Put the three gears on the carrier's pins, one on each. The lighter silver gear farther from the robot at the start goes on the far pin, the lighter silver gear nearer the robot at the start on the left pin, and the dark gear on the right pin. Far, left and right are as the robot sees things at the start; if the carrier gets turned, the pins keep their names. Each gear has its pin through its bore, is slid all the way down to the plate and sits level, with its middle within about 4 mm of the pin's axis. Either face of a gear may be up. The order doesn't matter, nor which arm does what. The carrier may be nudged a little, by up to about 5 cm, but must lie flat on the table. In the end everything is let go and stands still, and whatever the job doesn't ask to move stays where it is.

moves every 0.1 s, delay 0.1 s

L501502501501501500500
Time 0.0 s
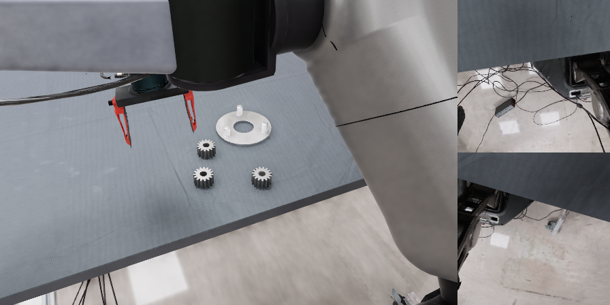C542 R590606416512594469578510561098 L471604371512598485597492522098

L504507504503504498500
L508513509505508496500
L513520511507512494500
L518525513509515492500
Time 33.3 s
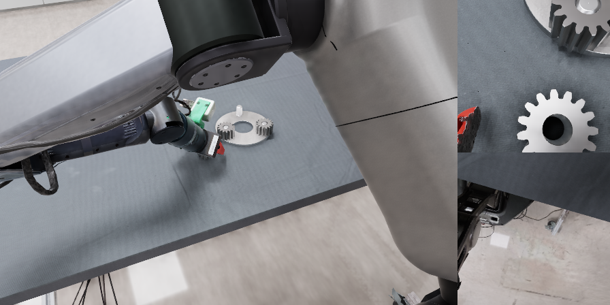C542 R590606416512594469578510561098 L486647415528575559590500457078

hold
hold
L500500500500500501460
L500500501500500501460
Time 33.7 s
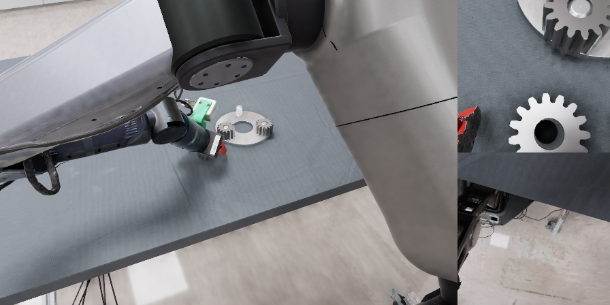C542 R590606416512594469578510561098 L487647415529575559590499457071

L500500501500500500460
L500500500500500500460
L500500500500500500460
L500500500500500500460
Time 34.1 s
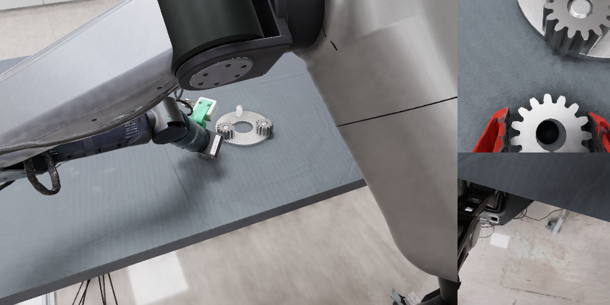C542 R590606416512594469578510561098 L487647416529575560590500457042

L500500500500500500460
L500492500
L500483500
L501472503
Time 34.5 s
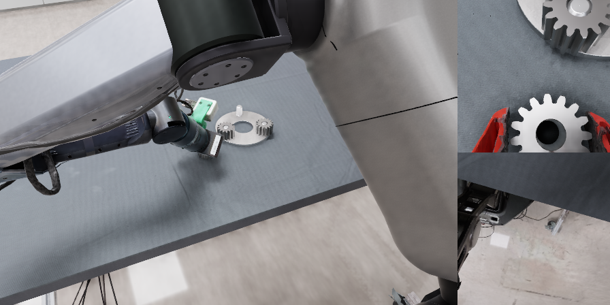C542 R590606416512594469578510561098 L487647415528576559590499457042

L500462509
L502461516
L504464521
L503476517503501501490
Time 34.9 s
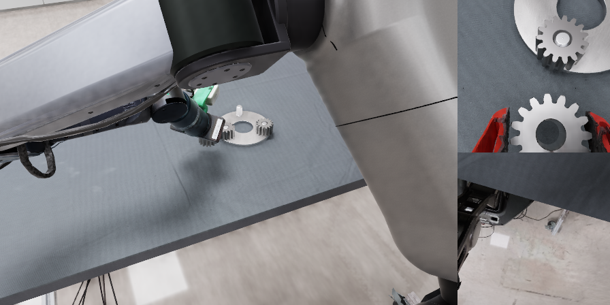C542 R590606416512594469578510561098 L488637416528577557591499458042

L505485512503502500490
L502493505
L501495503
L501496503
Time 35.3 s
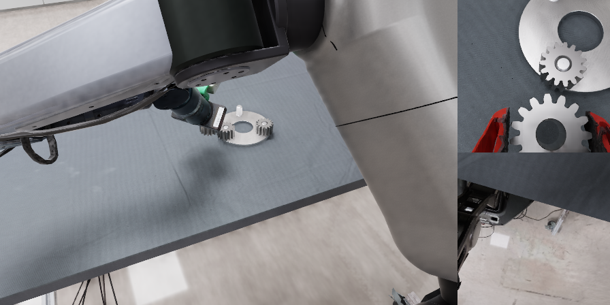C542 R590606416512594469578510561098 L489633419528576558590499457042

L501496503
L501496502
L501497502
hold
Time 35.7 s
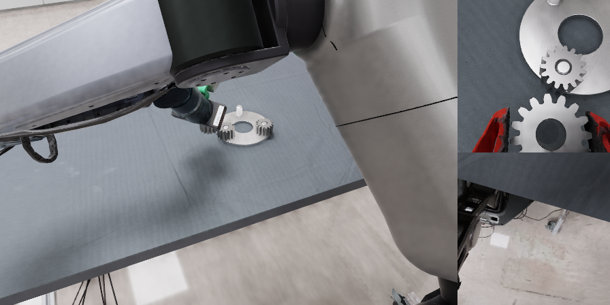C542 R590606416512594469578510561098 L489632419528576558590500457042

hold
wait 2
L503503507500502500490
L511508524499507501490
L523510546499512501490
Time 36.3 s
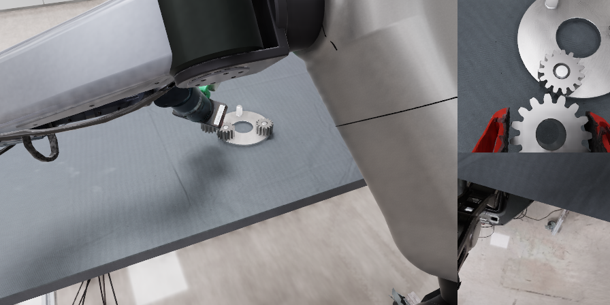C542 R590606416512594469578510561098 L490633421530576557589500454042

L535504565501515500490
L544495572502516498490
L544487565503514497490
L535485546503510498490
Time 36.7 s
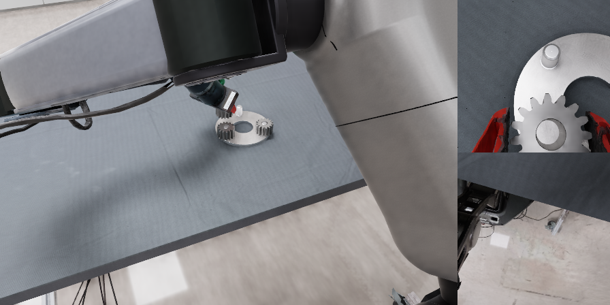C542 R590606416512594469578510561098 L500636442539577550579500439042

L520490522502505499490
L509496506
hold
hold
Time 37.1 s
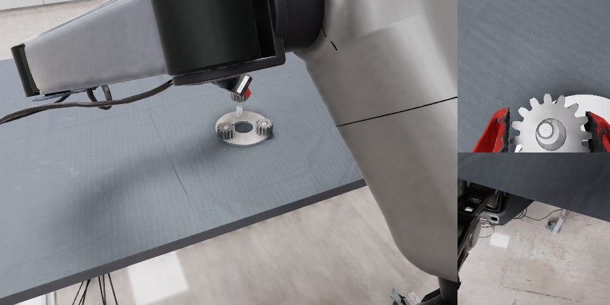C542 R590606416512594469578510561098 L507633451544575549575500433042

L498501500
hold
hold
hold
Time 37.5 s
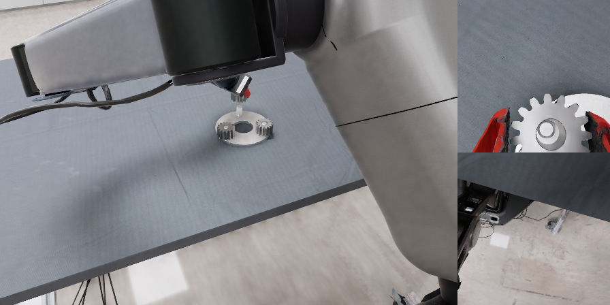C542 R590606416512594469578510561098 L507633451544576549575500434042

L500501499
L499502499
L499503498
L499504498
L499505497
L499504498
L500504498
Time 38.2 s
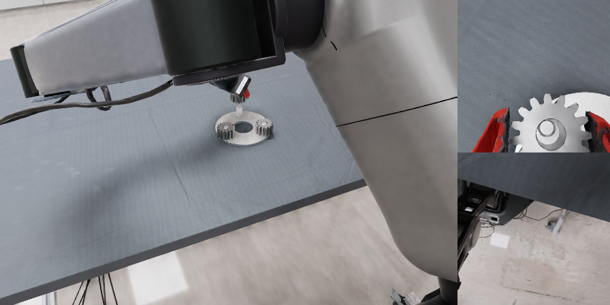C542 R590606416512594469578510561098 L507634451544576549575500433042

L501504499
L501505499
L501505499
L501505499
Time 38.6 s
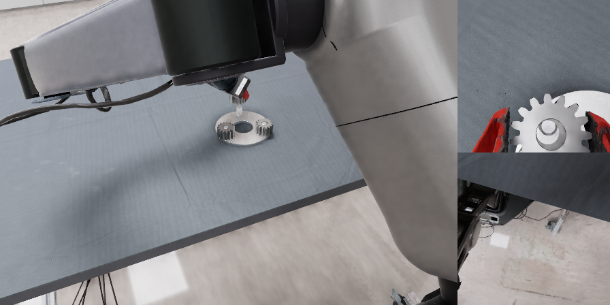C542 R590606416512594469578510561098 L507634451543576549575500434042

L502505499
L502505499
L503505499
L503503499
